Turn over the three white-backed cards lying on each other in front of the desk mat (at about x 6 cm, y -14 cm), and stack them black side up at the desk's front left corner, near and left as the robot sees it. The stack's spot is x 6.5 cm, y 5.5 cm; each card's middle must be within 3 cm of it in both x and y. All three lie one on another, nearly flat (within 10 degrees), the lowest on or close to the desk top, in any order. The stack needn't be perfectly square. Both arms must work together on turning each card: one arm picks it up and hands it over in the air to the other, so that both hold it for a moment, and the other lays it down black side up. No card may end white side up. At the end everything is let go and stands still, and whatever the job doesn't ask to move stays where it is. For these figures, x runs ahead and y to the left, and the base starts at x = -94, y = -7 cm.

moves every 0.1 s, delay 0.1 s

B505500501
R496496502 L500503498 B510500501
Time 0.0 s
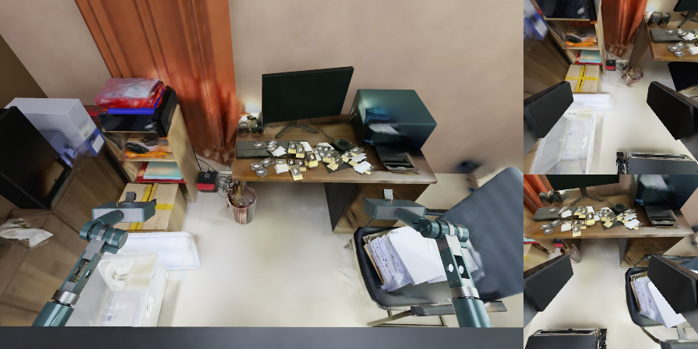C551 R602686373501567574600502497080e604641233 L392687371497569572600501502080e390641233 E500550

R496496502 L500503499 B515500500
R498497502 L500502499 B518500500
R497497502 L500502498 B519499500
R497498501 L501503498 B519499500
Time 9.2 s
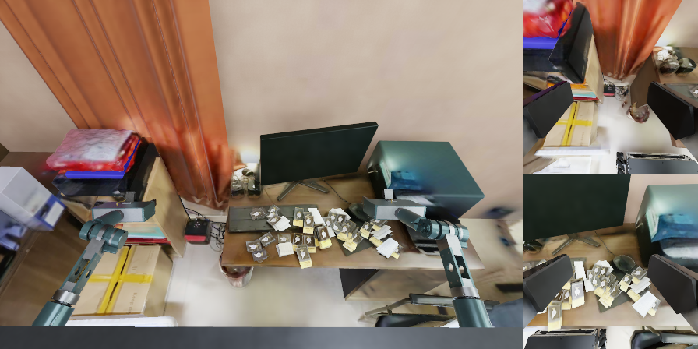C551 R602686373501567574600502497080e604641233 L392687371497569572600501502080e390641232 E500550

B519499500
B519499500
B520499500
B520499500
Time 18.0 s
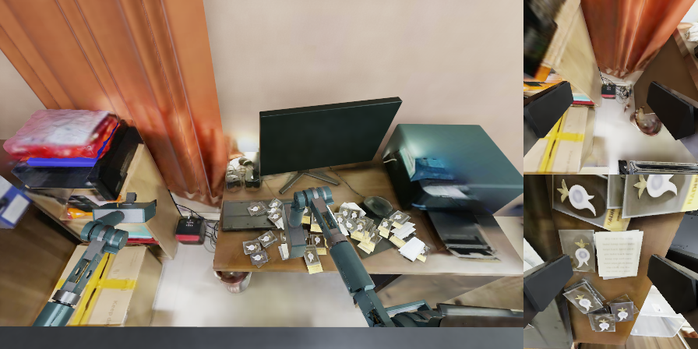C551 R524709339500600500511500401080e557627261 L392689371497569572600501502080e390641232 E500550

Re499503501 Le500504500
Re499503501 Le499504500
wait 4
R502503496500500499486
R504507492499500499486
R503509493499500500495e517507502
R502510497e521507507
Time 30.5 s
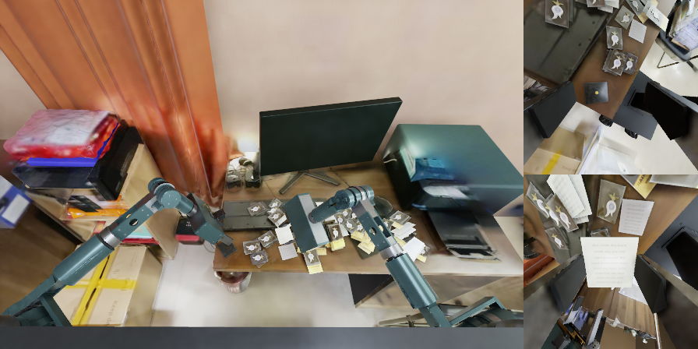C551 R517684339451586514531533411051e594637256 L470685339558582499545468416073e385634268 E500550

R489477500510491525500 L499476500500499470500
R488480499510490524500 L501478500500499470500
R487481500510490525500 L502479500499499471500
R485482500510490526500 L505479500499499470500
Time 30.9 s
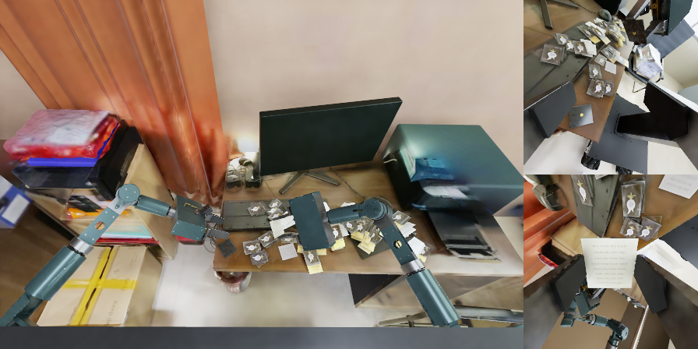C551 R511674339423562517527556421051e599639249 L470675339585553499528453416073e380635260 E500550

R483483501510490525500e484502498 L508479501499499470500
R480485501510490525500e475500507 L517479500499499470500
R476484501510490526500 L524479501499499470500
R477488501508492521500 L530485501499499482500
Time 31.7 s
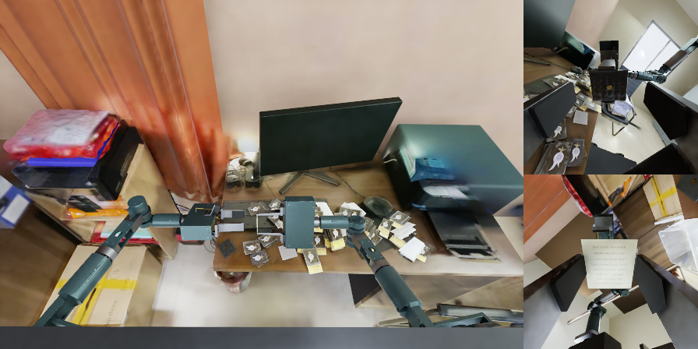C551 R495665338400504502502582443051e585637257 L487662339600499500500444417073e396637259 E500550

R498500500 L503500500
hold
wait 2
L506502500
L512503499
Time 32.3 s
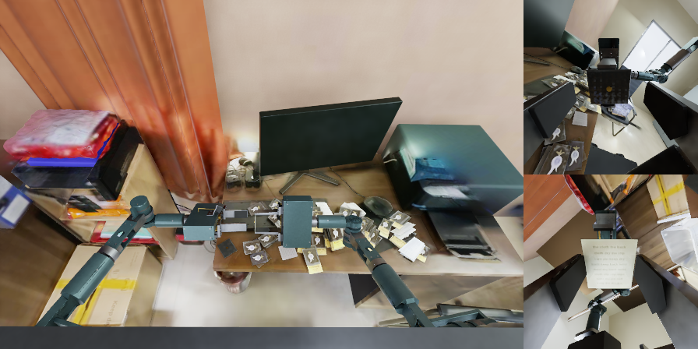C551 R494664338400502501501582443051e584636259 L489663339600500500500444417073e397637259 E500550

L514503498
L513503498
L510503499e498499505
L507502500e496499505
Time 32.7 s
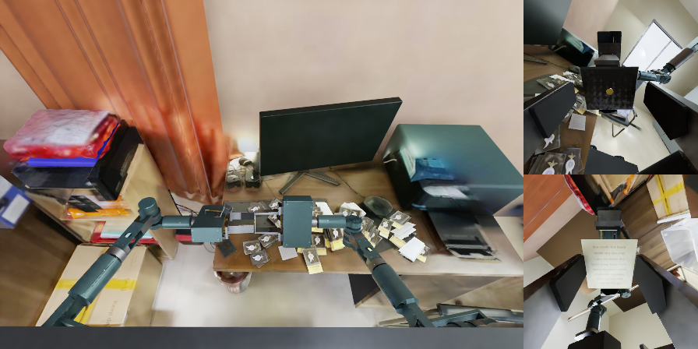C551 R494664338400502501501582443051e584636259 L495663338600499500500444417073e399637260 E500550

L504501499500501500477
L501501500500500500477
L500500500500500500492
L500500500500500500495
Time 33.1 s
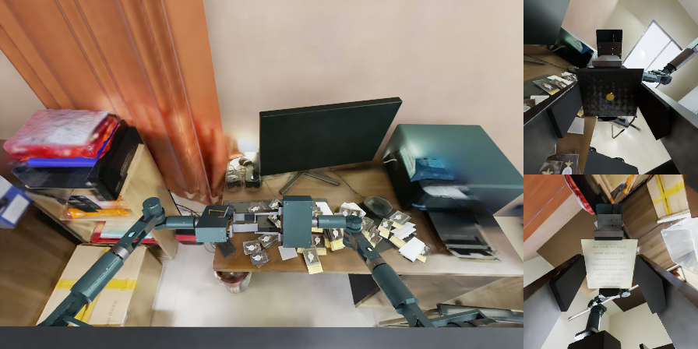C551 R494664338400502501501582443051e584636259 L496664338600499500499444417056e399637261 E500550

L500500500500500500495
L500500500500500500495
L500500500500500500505
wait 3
R500500500500500500516
R500500500500500500516
R500500500500500500505
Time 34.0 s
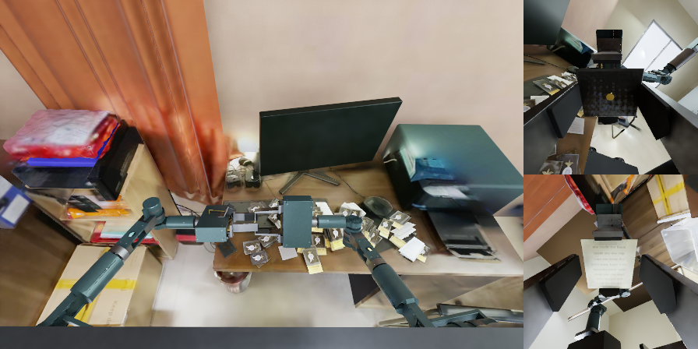C551 R494664338400502501501582443067e584636259 L496664338600499500499444417056e399637261 E500550

hold
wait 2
R511502500 L490502500500500502500
R522503499500500499500 L480503500500500503500
R531513498496505487500 L472509498500500514500
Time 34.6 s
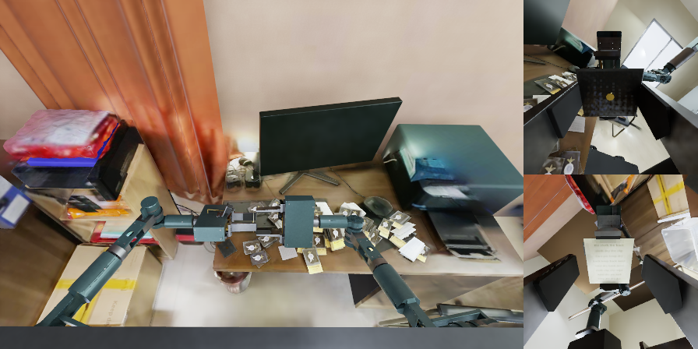C551 R497664339400502501501582443067e586636257 L493663338600501500500444417056e396637260 E500550

R534520496491509477500 L468514497500500525500
R529523492490509474500 L471516495501501528500
R521524493491509473500 L476518495501501528500
R515523494491509473500 L482518495500500528500
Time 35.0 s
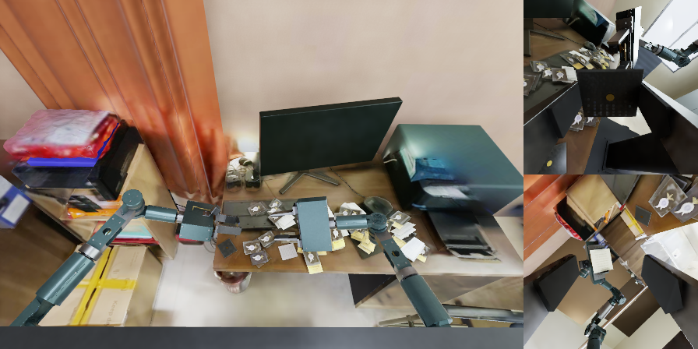C551 R510673338409540512520568430067e598639248 L480671337592540499522448417056e382636259 E500550

R512522495491509473500 L484519496500500528500
R509521496491510473500 L486519497501501528500
R507520497491510473500e488499512 L487519498501501528500
R505521498491509473500e477498518 L490520499501501528500
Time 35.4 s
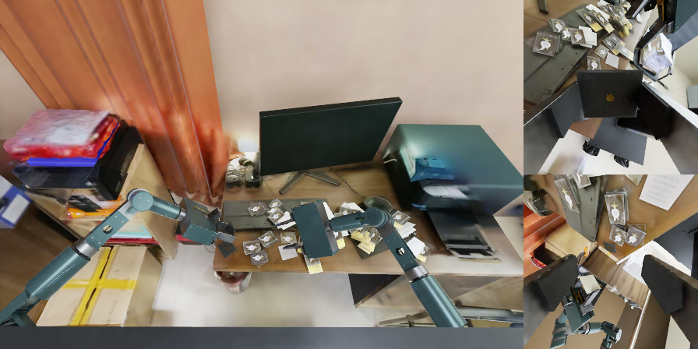C551 R515684335432572515532547418067e602639248 L474679336570572500540460418056e378634264 E500550

R501519499491509474500 L491522499500501528500
R500520500491509474500 L493525499500500527500
R499521501491509474500 L494527501501500527500
R497523501490510474500 L496532502500501527500
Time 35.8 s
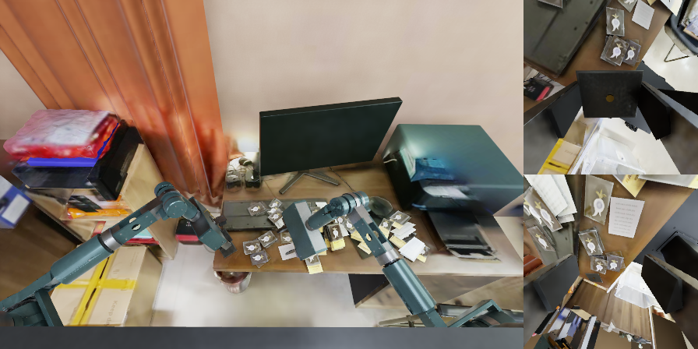C551 R518695334474596509532517407067e587635259 L468692335528596500554484417056e387631275 E500550

R496526501490510474500 L498536505500501526500
R494528502494505483500 L501533506500501517500e542497509
R493528502497502492500 L504529507500500509500e533500500
R497522501499501497500 L505523504500499504500
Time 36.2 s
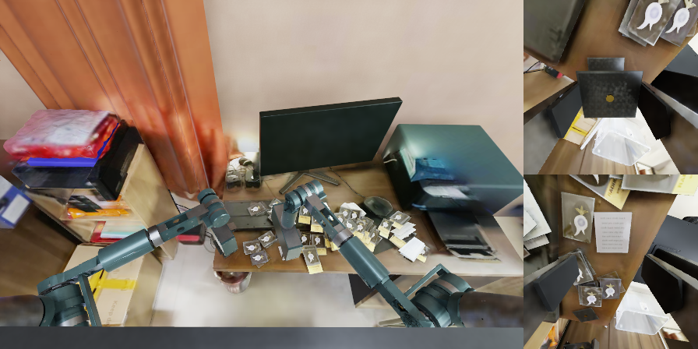C551 R517707335501600500525500403067e573629270 L467707338501600500556500417056e401628281 E500550

R499517500 L504518504
R500508500e504499505 L501509503
R500502499e505499504 L500502500
hold
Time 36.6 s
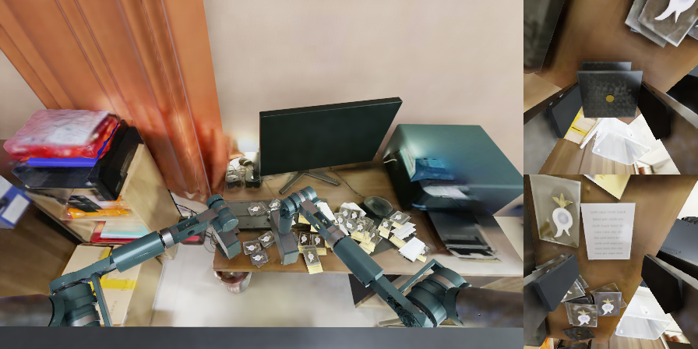C551 R516711334501600499525499403067e572628271 L468711338500600500556500417056e405628281 E500550

hold
hold
R501505500 L501503502
R501511500 L501506503
R501511499 L501506502
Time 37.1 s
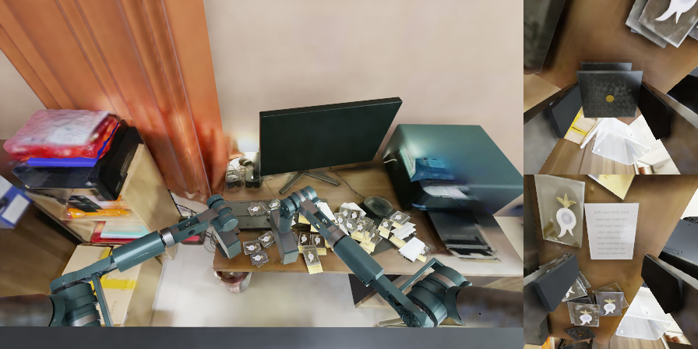C551 R516713335501600500525499403067e572627272 L468712339500600500556500417056e406628281 E500550

R500509499 L501505502
R500507500 L501504502
R500505500e507499505 L501503501
R500502500e507499505
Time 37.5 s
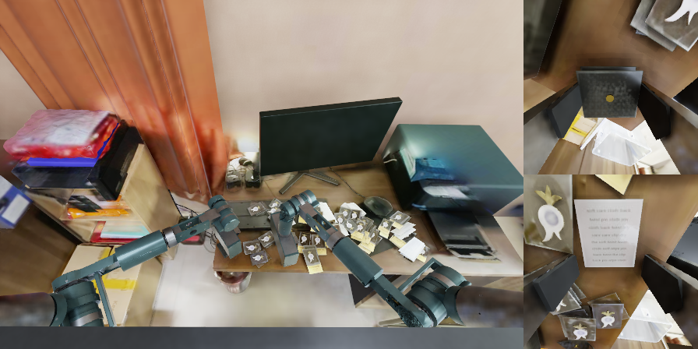C551 R516716334500600499525499403067e572627272 L468714339500600500556500417056e407628282 E500550

hold
hold
hold
R500500500500500500480 L500500500500500500518
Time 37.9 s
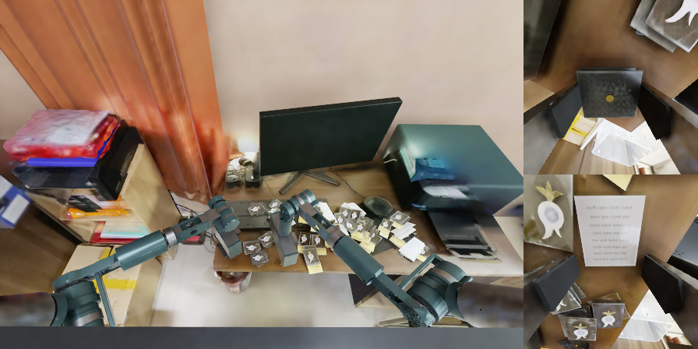C551 R516716335500600499525499403067e573627273 L468714339500600500556500417056e407628282 E500550

R500500500500500500480 L500500500500500500518
R500501500500500500492 L500500500500500500506
R501501500500500500496
hold
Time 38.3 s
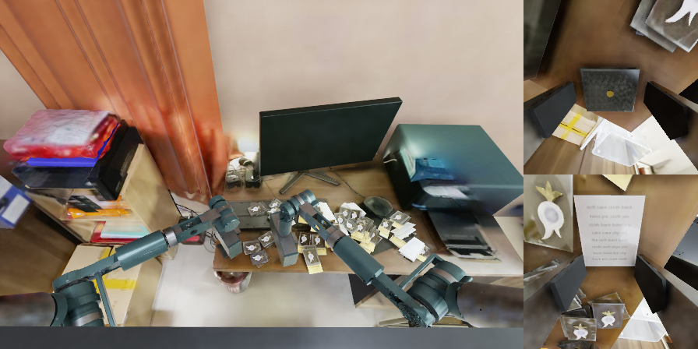C551 R517716335500600499525499403051e574627273 L468714339500600500556500417073e406628282 E500550

hold
R500489500500500500506 L499489500
R499478500 L499478500
R497463501504497509500 L500464501500500489500
R496452500507494517500 L499455500500500479500
R499455498508492520500 L494460500500500475500
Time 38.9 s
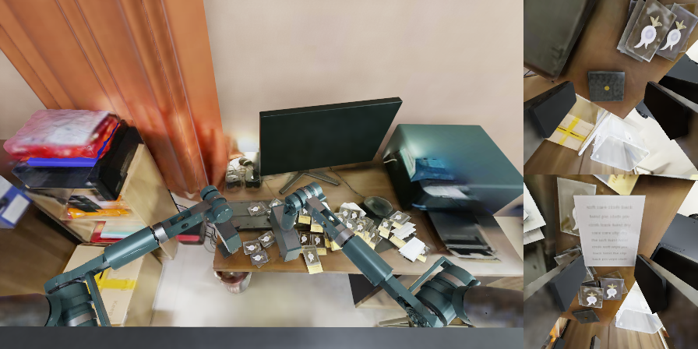C551 R515703335491600503528506404051e579630270 L470701340512599500555493417073e401629280 E500550

R497460499509492523500 L495465499500500472500
R496464499509492524500 L495470499500499471500
R496467498509491524500 L497473499500499470500e474510467
R495471498510491525500 L497476499500499470500e482509469
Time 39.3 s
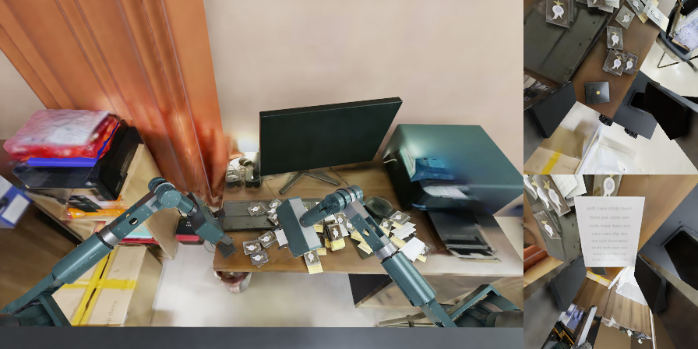C551 R511685335456589512534529411051e595636260 L470686340552585499547471417073e385633270 E500550

R495474498510491525500 L498477499500499470500
R494477497509491525500 L499478499499499470500
R492477498509491526500 L501479500499499470500
R490479498509491526500e497504483 L505480500500499470500
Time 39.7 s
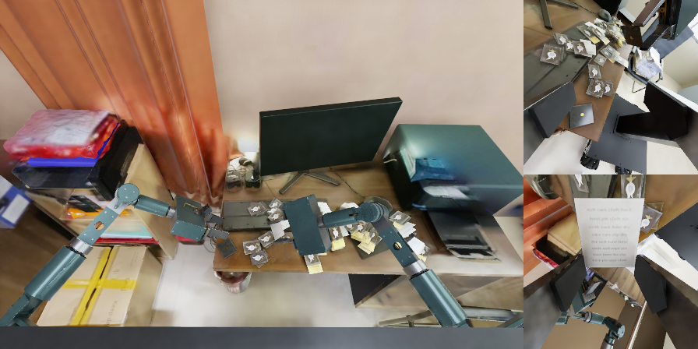C551 R507672334423562515530556423051e605638250 L470675339585552499528453417073e380635260 E500550

R489481499509491525500e486504489 L508480500500499470500
R484481499509491526500 L516479500499499470500
R481482499509491527500 L522479501499499470500
R481488499507492522500 L530485500499500483500
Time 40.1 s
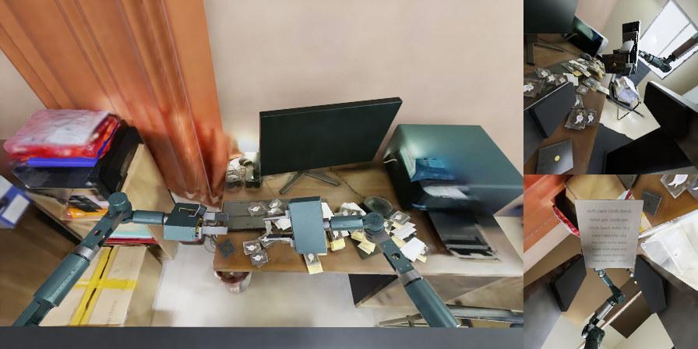C551 R500663332402521507512577437051e599639248 L476665338600504500502444417073e388637258 E500550

R481491501505494517500 L534491501499500495500
R484494501504496511500 L526494500
R488497501503498507500 L518497500
R494498501501499504500 L509499499
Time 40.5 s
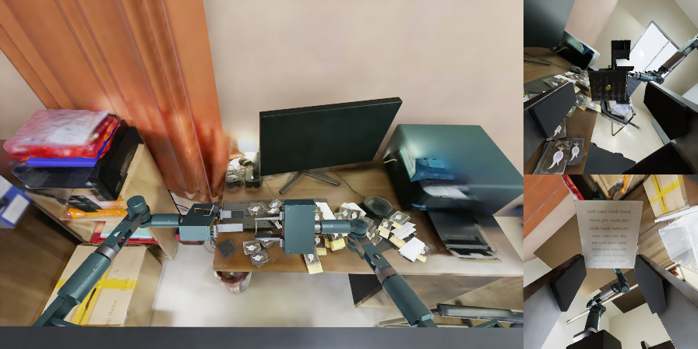C551 R494660332400503501502582443051e590638252 L487662338600499500499444417073e395637259 E500550

R498499500 L502500499
hold
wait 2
L505502500
L509504499
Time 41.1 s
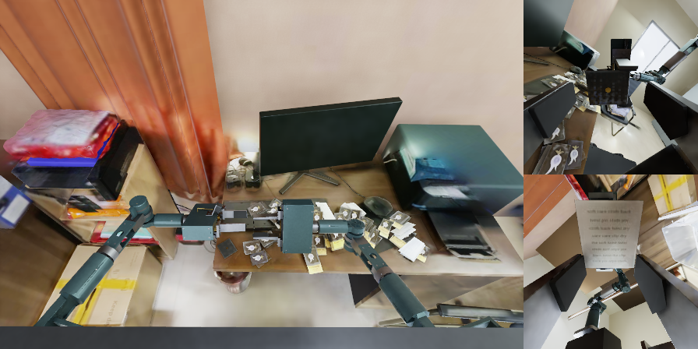C551 R493660332400501501501582443051e589638253 L487662338600499500499444417073e396637260 E500550

L511504499
L512504499
L512504499
L510504499
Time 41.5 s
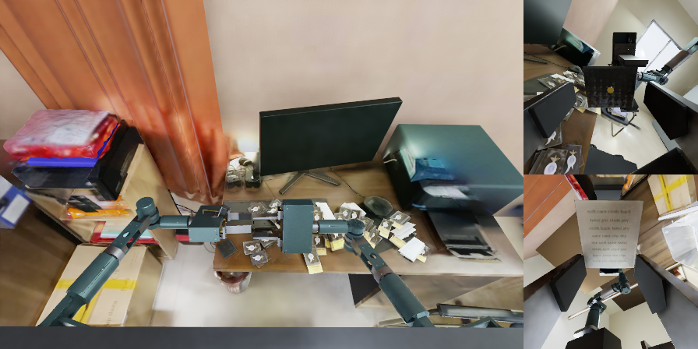C551 R493660332400501501501582443051e589638253 L492664338600499500499444417073e398637260 E500550

L507503499e495500503
L505502499e493500503
L503502498500500501477
L501501500500500500477
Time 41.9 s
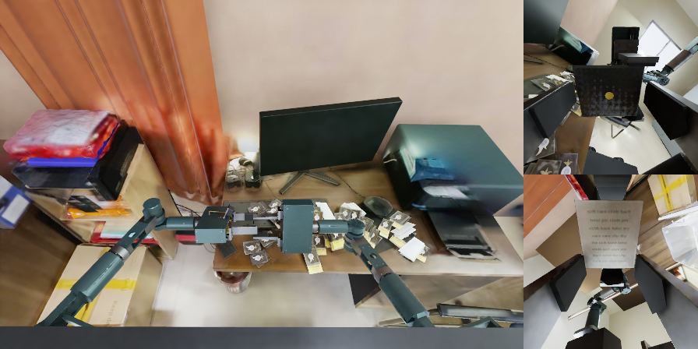C551 R493660333400501501501582443051e589638253 L496664338600499499499444417066e399637261 E500550

L500500500500500500492
L500501500500500500495
L500500500500500500495
L500500500500500500495
L499500500500500500505
L500500500
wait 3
R500501501500500500516
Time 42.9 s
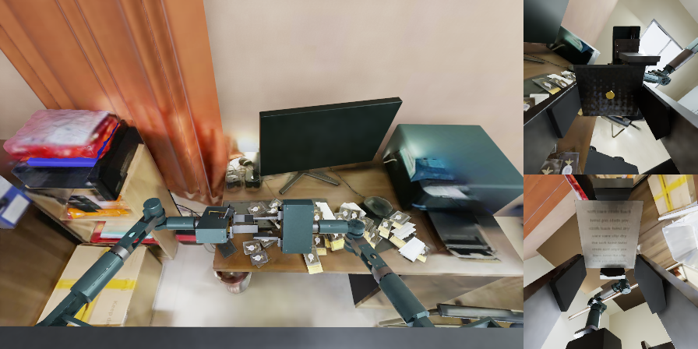C551 R493660333400501501501582443051e589638253 L496665338600499500499444417056e399637261 E500550

R500501500500500500516
R500500500500500500505
hold
hold
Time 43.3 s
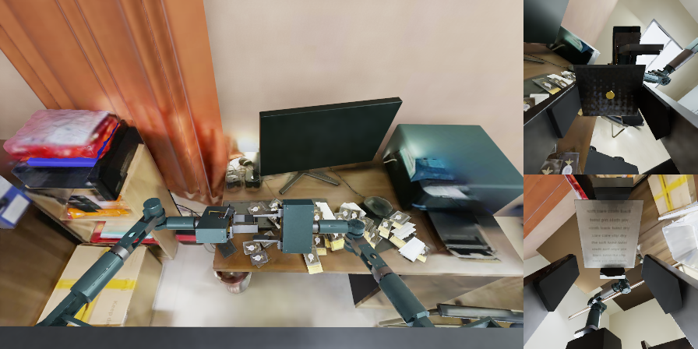C551 R493660333400501501501582443067e589638253 L496665338600499500499444417056e398637261 E500550

hold
R507501500 L489502500500500502500
R513500500 L477504500500500504500
R524501500 L469511498500500517500
R533500500 L465516496500500529500
R537502500 L470517494501501531500
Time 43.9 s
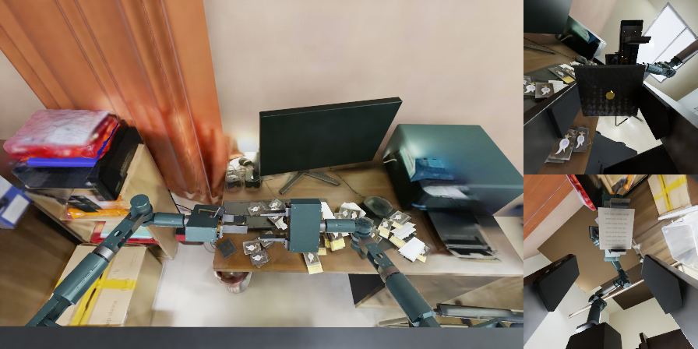C551 R502660333400501501500582443067e594638252 L484669337597524500513445418056e388637259 E500550

R537502500 L475520494501501532500
R530501500 L480520495501501532500
R524501501 L483520496501501532500
R517501501 L486522497501500532500
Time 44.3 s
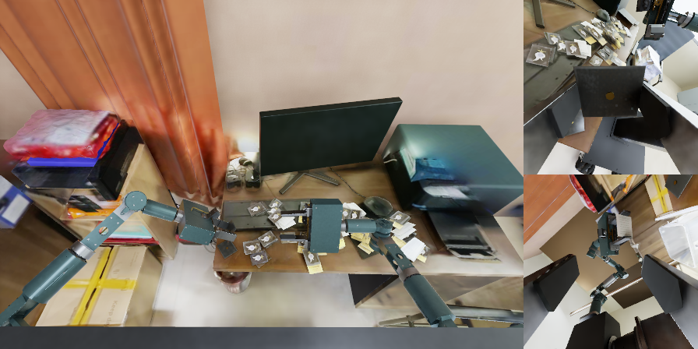C551 R515660333400501501500582443067e601639251 L474679335574567500538458418056e378634263 E500550

R512501501 L488523498501500531500
R505501500 L490525499500501531500
L492527501500501532500
L494533503501501531500
